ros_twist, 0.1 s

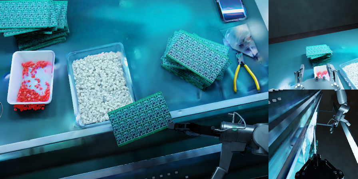R 338 -133 154, 37 92 -17, -1 19 98, 2. L 572 346 286, 94 -24 -24, -25 -97 -3, 70. Camera 162 5 982, 34 -7 -94, -19 -98 0

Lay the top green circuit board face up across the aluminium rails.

right_twist: {linear: {x: -0.058, y: 0.075, z: -0.065}, angular: {x: -0.06, y: -0.01, z: 0.66}}
right_gripper: {position: 0.000}
left_twist: {linear: {x: 0.000, y: 0.000, z: 0.000}, angular: {x: 0.00, y: 0.00, z: 0.00}}
left_gripper: {position: 0.070}
